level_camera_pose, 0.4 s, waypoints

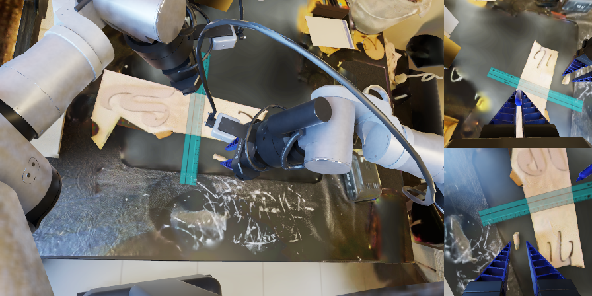R 261 664 189, -27 96 8, 31 0 95, 34. L 175 615 333, 58 80 13, 27 -4 -96, 11. Camera 692, 34 90 28, 94 -35 0
R565666297473596508531500595034 L544654333558580513527496404011

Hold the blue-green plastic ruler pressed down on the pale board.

R560661309445582517530500595053 L543654333558580513527496404000
